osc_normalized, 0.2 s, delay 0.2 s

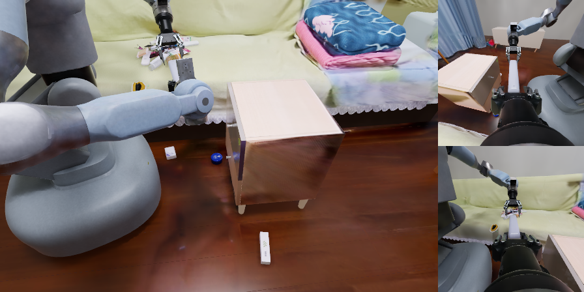R 326 -100 140, 17 93 -33, 98 -18 0, 40. L 354 53 144, -13 -76 -63, -98 17 0, 69. Camera 116 -845 543, 32 66 -68, 90 -44 -1

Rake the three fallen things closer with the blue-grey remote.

[0.000, -0.028, -0.058, -0.043, 0.037, -0.033, 1.00, -0.010, 0.013, -0.086, 0.031, 0.024, 0.069, -1.00]
